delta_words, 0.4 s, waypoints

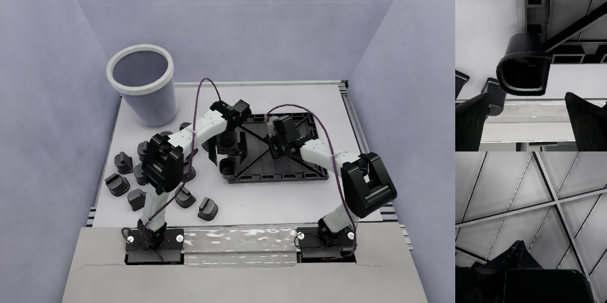R 176 891 502, -28 80 53, 89 1 46, 0. L -2 837 431, 2 100 1, 100 -3 5, 86. Camera 960, 0 87 49, 100 1 0

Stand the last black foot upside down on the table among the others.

R right 3 down 12 near 2 tipnear 1 tipright 1 L left 3 down 2 near 2 tipnear 1 tipleft 1 open 1
